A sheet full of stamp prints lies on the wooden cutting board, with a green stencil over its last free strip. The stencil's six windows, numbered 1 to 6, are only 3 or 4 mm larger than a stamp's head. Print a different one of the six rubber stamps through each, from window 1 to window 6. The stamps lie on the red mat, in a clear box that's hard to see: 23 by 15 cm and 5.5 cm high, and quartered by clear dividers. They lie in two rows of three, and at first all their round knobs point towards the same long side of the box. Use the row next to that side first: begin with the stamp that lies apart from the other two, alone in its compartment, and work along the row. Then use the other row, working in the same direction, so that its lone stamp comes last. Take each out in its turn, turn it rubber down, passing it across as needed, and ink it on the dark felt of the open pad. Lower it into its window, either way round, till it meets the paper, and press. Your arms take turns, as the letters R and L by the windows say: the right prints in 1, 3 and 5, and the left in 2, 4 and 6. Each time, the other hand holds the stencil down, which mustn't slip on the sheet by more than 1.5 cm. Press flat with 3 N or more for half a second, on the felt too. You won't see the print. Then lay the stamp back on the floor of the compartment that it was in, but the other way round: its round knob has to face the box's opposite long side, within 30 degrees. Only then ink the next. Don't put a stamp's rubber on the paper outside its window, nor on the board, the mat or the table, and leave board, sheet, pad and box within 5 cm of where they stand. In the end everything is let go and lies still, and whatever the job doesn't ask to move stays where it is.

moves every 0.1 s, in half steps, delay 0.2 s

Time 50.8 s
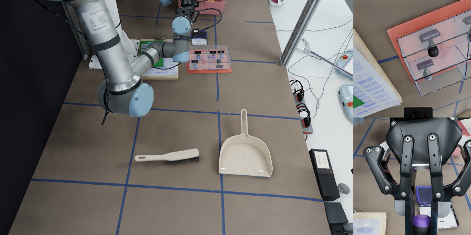C555 R520715544515566573599487492016 L519711545501567426594474478023

R490466453
R490474423
R490486398
R491496408
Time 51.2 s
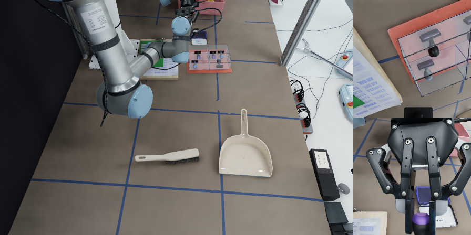C555 R520712540515566573599487492029 L519711545501567426594474478023

R494502424
R496502452
R498502472
R499500486
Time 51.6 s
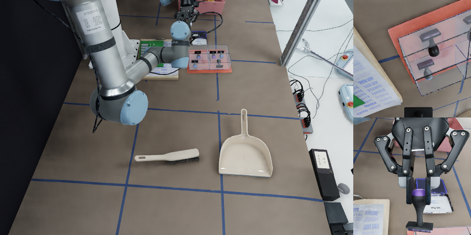C555 R519712530515567573599487492029 L519711545501567426594474478023

R497500492
R498498496
hold
hold
